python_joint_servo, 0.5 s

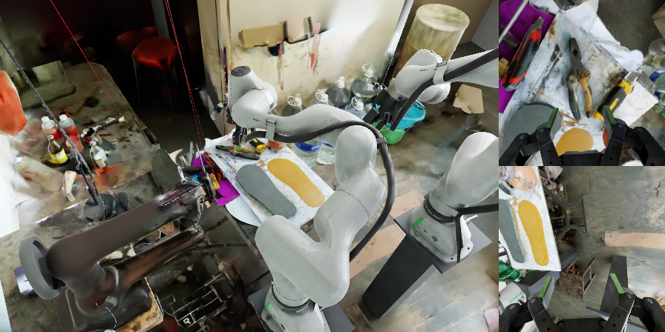R joints 27 -27 -36 -162 14 139 -14, 364 -270 180, 5 41 -91, 0 -91 -41, 90. L joints 105 -80 -95 -101 -81 97 -18, 622 145 91, 0 0 -100, 70 -71 0, 74. Camera -266 591 1173, 55 -30 -78, -47 -88 1
right.servo_j([0.473, -0.474, -0.629, -2.822, 0.237, 2.430, -0.239])
right.gripper.move(0.090)
left.servo_j([1.833, -1.396, -1.664, -1.759, -1.414, 1.695, -0.311])
left.gripper.move(0.074)

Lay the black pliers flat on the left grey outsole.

right.gripper.move(0.091)
left.servo_j([1.840, -1.406, -1.730, -1.761, -1.429, 1.751, -0.320])
